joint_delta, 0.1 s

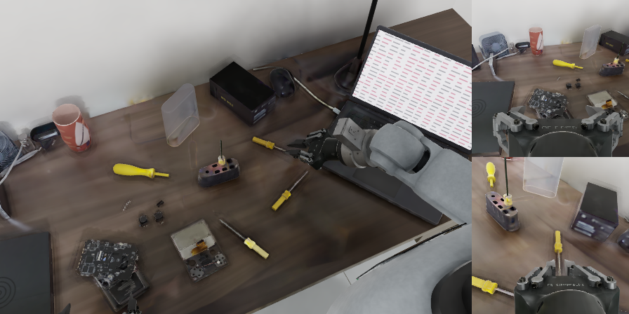R joints -67 61 8 103 0 -38 -22, 506 -131 32, 65 37 -66, 63 -75 20, 16. L joints 129 -72 -75 -135 -28 31 31, 296 353 171, 78 -19 -60, -24 -97 0, 102. Camera 5 233 971, 48 -22 -85, -41 -91 0

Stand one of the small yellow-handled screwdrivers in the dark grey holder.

R511509493481496507502499
